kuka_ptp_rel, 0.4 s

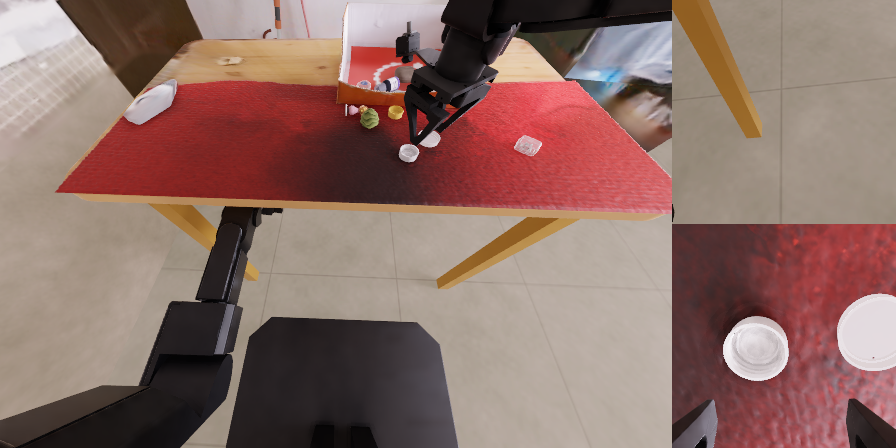R joints -106 33 108 -106 -110 -30 73, 539 -121 56, 0 4 -100, 61 -79 -3, 58. L joints 7 -8 -1 87 0 -1 -33, 618 257 -210, 87 6 -50, -2 -99 -15, 99. Torso joints 200. Base. Camera 219 23 286, 50 2 -86, 4 -100 0

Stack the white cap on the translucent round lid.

R: PTP_REL {A1 -1.19, A2 -2.22, A3 2.23, A4 0.19, A5 -0.77, A6 -0.13, A7 -1.48}
R: GRIP(59.8)
